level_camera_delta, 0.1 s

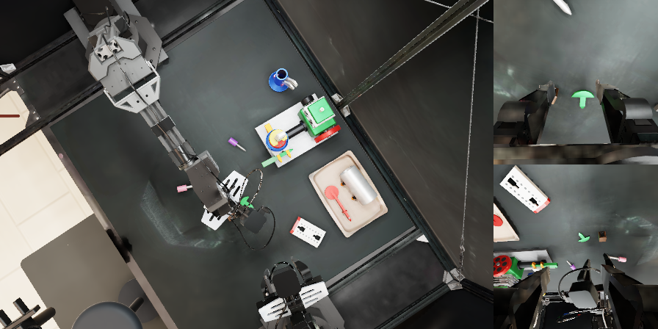R 76 863 -207, -22 82 53, -92 2 -40, 58. L -58 1002 -53, 8 100 -5, 54 0 84, 50. Camera 1059, 0 100 4, 100 0 0

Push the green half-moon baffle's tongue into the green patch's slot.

R500500500500500500499 L500499494499502499499
